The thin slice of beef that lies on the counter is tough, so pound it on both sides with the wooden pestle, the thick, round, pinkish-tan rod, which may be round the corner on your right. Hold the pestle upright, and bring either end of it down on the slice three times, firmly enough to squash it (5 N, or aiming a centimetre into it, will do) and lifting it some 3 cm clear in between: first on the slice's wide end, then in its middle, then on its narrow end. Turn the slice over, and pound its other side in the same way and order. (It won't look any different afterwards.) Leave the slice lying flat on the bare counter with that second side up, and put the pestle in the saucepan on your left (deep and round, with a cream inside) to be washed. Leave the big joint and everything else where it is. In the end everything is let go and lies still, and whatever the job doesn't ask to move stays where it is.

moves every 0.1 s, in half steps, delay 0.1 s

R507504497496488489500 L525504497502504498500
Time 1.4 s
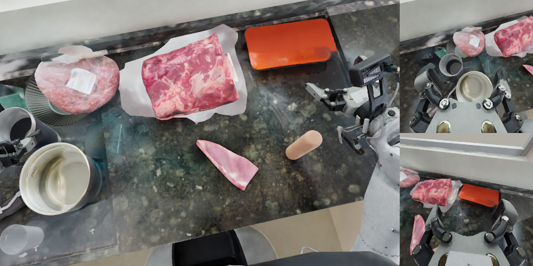C575 R573651329456527586589498546121e593678212 L403649295506557582600500493120e405658178

R513508494494476479500 L550508493504510499500
R523508496493474474500 L563512491505512497500e501496472
R523510494492472476500 L561514491505512497500e497492471
R523508494492472476500 L559516489502512498495
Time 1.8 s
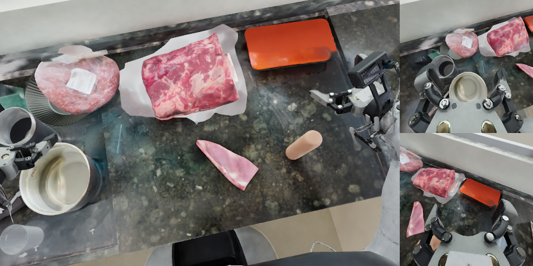C575 R574653326445539574576488564121e605672215 L414651293513553584599498486120e407659175

R525510497493474474500e594438518 L563514491502512498495
R521508496493474474500e599426512 L563512491505512497495
R520516491491472474500 L563512491505512497500
R520516493491472474500 L563514491503512496500
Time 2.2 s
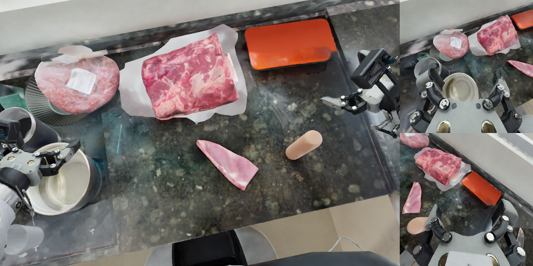C575 R578655325439553559558479579121e621660219 L427653292521551584597497478114e409660171

R521512496491472474500e569412521 L565514492505512497500
R521510494491472474500e568402519 L563512491505512497500
R524516492491472472500 L563512489503512496500
R521514494491472474500 L563512489505512497495
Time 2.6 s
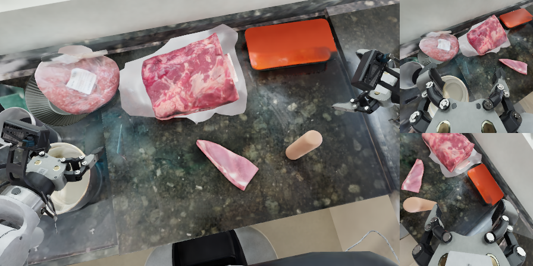C575 R582658323440569540533476591121e635636224 L441656290530547583595496469114e413662169

R519508495492474476500 L565512490505512497495
R519512495491478472500 L563514489503512496495
R514522492490486476500e517366515 L538508493502508498500
R511518494494496489500 L513504496
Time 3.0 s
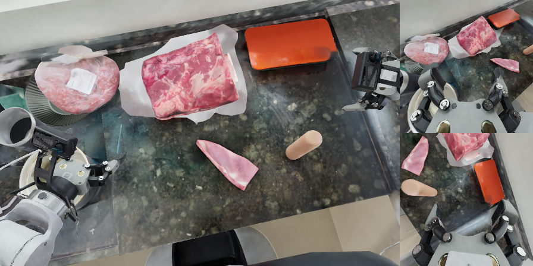C575 R585658323446578530518476595121e641616227 L450658289535545582593495463108e415663167

R505508497 L502500500
hold
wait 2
R507504497499490496500 L531504498502506498500
R511506494498482489500 L560508493505512497500
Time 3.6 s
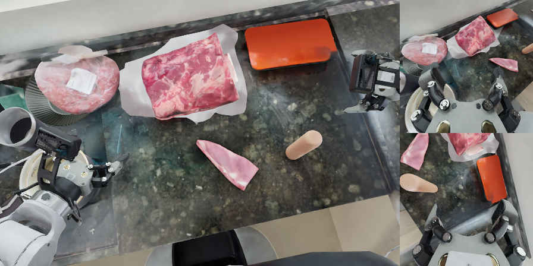C575 R584659322444578528515476596121e640606229 L452658289537544582592496461108e415663167

R523506494497486485500 L561510491503512496500
R520510493495482485500e461394533 L555510490503510496500
R518512491493476482500e449394543 L557510490505510497500
R524514492492474476500 L563514489503512496495
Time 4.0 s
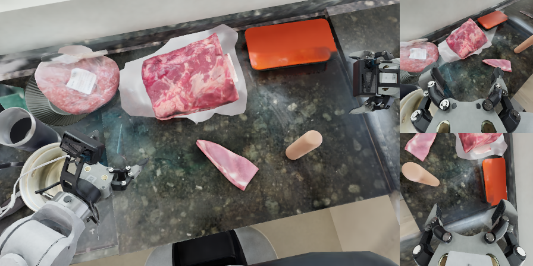C575 R587660321449584518498477597121e635586234 L464659287544540580589495454108e418665167

R522516492494470477500 L563514489503512496495
R517512495496468479500 L563512489505512497495
R513510496496468479500e453464542 L563512489503512496500
R513508496495466481500e454468538 L561514489503512496500
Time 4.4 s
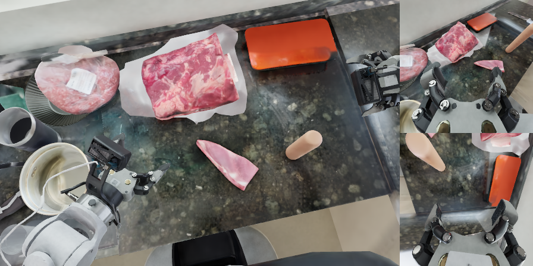C575 R591662319460591505472483595121e625575242 L477662285551537578584495447102e421666166

R513508494497466481500 L561512491505512497500
R513510496499466484495 L561514491503512496500
R509508498499466486495e447472535 L563514491503512496500
R508506499499466486494e438468535 L563512491505512497495
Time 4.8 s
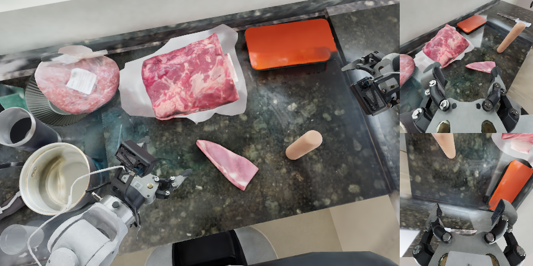C575 R593664318470595495448488584117e617571249 L489664284558533574580495440102e424668167

R515508497497464483500 L563512489505512497495
R513508496499464486500 L561512489503512496495
R509508496500464488500 L561512489503512496500
R507506497500464490495 L561512491505512497500
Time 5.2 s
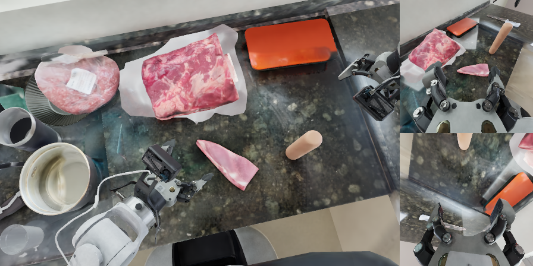C575 R596665318483598488426495567114e609568254 L502666282565529570574496433096e427670169

R507506497499462492495 L561514491503512496500
R504506499499462494495 L561514491503512496500
R502504500499464494500 L561512491505512497500
R500504500501462496495 L561514491504512499495
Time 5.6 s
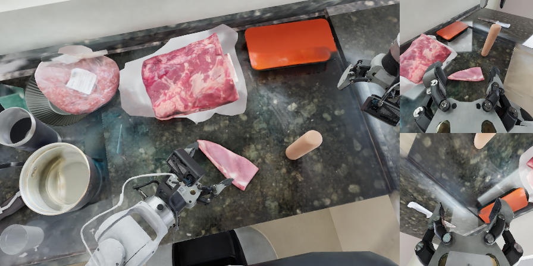C575 R598667317493598484409500541107e605567257 L516668280572525565568497426095e431672173

R500504500500462498500 L562514493502512498495
R500504500500462498494 L562512495503512496495
R498504500500462498500 L560512497505512497500
R498504500500462500495 L559514499504510499500
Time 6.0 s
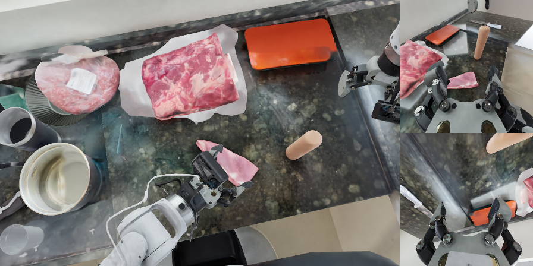C575 R598667317499599483401501513100e603567258 L528671279577522560561498421090e436674177

R496504499500462500500 L561516501502510498500
R498504500500462500495 L562514503503512496500
R496504499500462500500 L560516507502510498500
R496504499498462500494 L557518513502508498500
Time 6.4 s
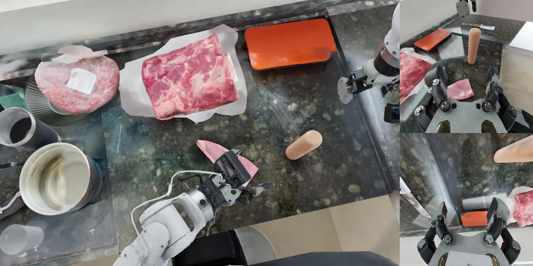C575 R599668317503599484401501489095e602567258 L539673280581520555556499417090e441675182

R496504499500462500500 L556516517502508498500
R498504500500464500494 L549518521502506498500
R496502501500470502500 L543514520502506498500
R495500503500476502500 L533514518
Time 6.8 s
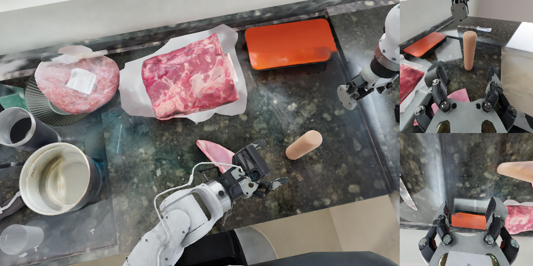C575 R599669317507598484407501464089e602567259 L549676283584517551552499415090e447676189

R496502501502480500500 L526510515502502500500
R496502501502484500500 L520508512
R496500499500488500500 L517508509500502500500
R496500501500490500500 L513506508
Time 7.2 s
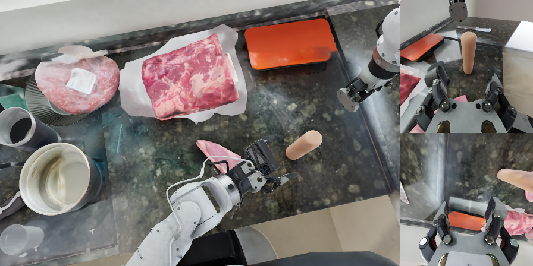C575 R599669317510598485412501452088e602567259 L554677286585516550551500414090e450676193

R496500501500490500500 L511506506
R496500501502492500500 L511504506500502500500
R496500501502492502500 L511504506
R496500501500492502500 L509504506
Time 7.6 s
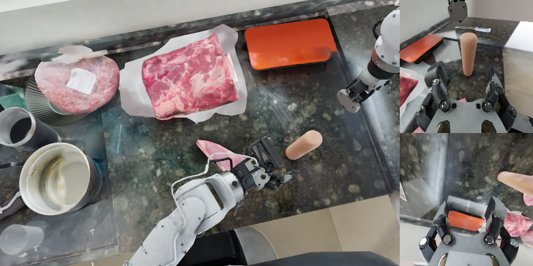C575 R599669317510598486415501448088e601567259 L556678287585516549550500413090e451676194

R498502502500480500494e492496501 L506504503
R498502502500466500494
R498502500500478500500
hold
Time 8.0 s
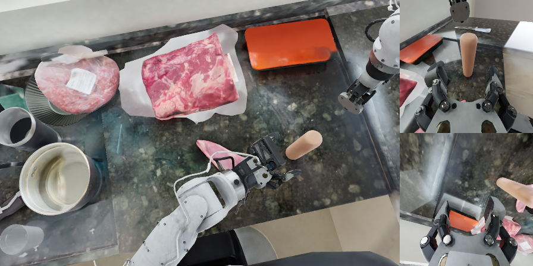C575 R599670317512598487424501435083e601566259 L557678288585516549550500413090e453676196

hold
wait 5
L523498508
L543498518502502500500
L532496512
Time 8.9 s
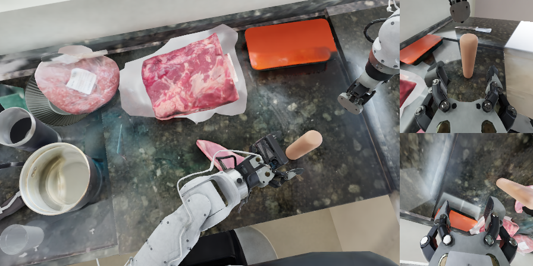C575 R599670318512598488424501435083e601566258 L561678289586516549550500413090e455675197

L526500513
L532502516
L534498514
L517500507
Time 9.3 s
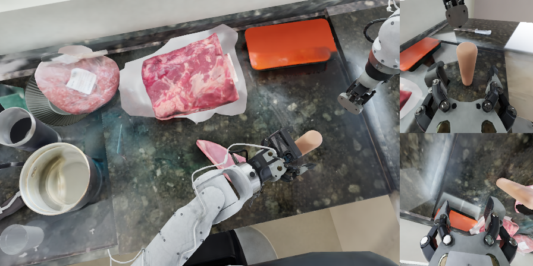C575 R599670318512599488424501435083e601566258 L567678292586516549549501413090e459674202

L513500506
L515502509
L517500509
L513500506e498494522
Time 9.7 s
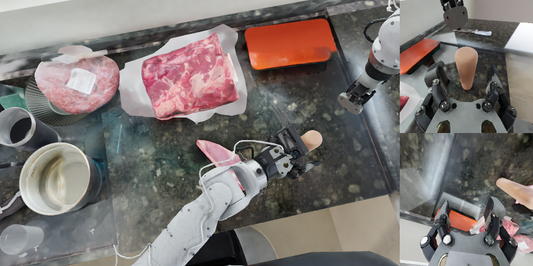C575 R599670318512599488424501435083e601566258 L570678294586516549549501413090e462673204

L511500506e494494521
L509502506
L509502506
L511498504
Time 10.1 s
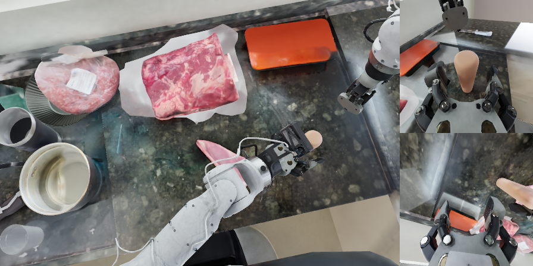C575 R599670318512599488424501435083e601566258 L572678295586516549549501413090e462672207

L506500503500500500460
L502502500500500500460
L500502500500500500460
L500500500500500500460e495498507
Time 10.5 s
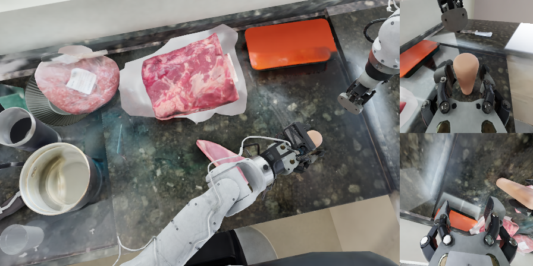C575 R599670318512599488424501435083e601566258 L573678295586516549549501413046e463672208

L500500500500500500460
L498500500500500502460
L500500500500500500460
L500500500500500500460
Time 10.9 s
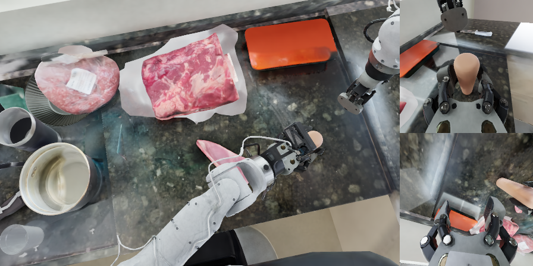C575 R599670318512599488424501435083e601566258 L573678295586516549549501413045e462672208

hold
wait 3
L483468495
L467436490
L450444485500494498490
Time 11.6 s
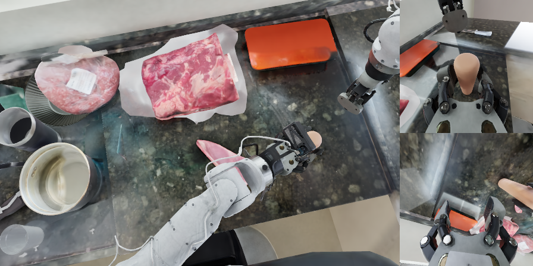C575 R599670318512599488424501435083e601566258 L570673294586518549549501413045e459673206

L441474481500490498490
L435496478498490500490
L435494478500490500490
L435496478500490500490
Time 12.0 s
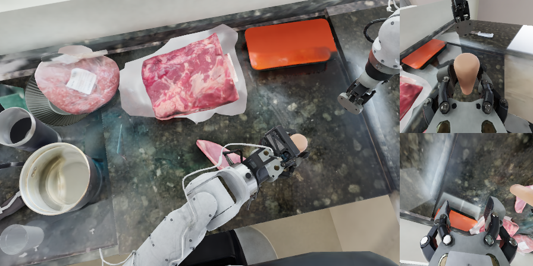C575 R599670318512599488424501435083e601566258 L557669290582517554555501417045e452675199

L435500478498490500490
L439502480498490500490
L450502483500492500490
L460502486500494500490
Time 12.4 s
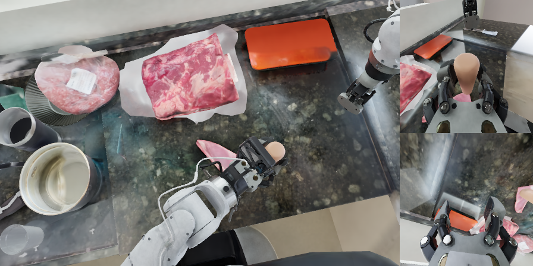C575 R599670318512599488424501435083e601566258 L545669286578518559560500420045e445676191

L477500494
L481498494500496500490
L479498492
L479502494500496500490
